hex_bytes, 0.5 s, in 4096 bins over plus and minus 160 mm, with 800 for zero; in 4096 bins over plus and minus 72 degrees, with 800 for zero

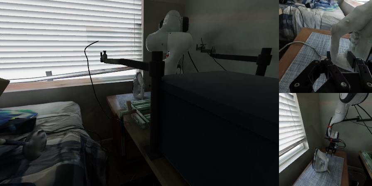R 108 351 1252, -89 31 -34, -39 -14 91, 42. Camera 468, 0 31 95, 100 0 0

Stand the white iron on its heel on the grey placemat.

7FF8067FF7FE8017FB84F
